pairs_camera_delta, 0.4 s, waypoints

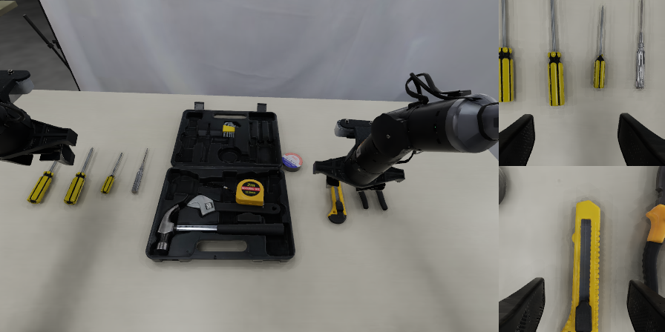R 204 38 535, 0 39 92, 99 10 -4, 58. L -343 -16 421, -7 36 93, 100 -3 8, 60. Camera 472, 4 -66 -75

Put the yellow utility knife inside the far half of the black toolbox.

R: position x=+0 y=-1 z=-1 rotation rx=-0.1 ry=-0.1 rz=-0.1 grip=+1 | L: position x=-3 y=+4 z=-11 rotation rx=+0.0 ry=-0.3 rz=-0.4 grip=+1
